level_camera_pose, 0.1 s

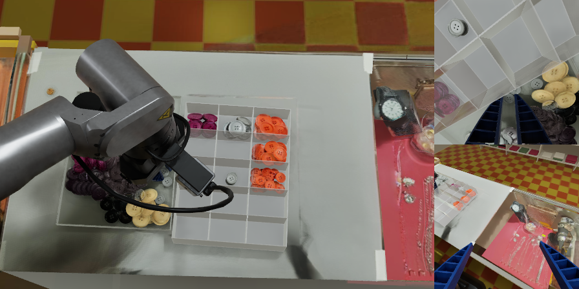R 420 665 141, -36 61 71, 89 1 45, 102. L -92 873 286, 7 100 -6, -59 -1 -81, 17. Camera 888, 0 93 36, 100 0 0
R605666285464561571589501545102 L477718321507600494441499419017

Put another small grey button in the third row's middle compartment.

L477712322507600495450499414002
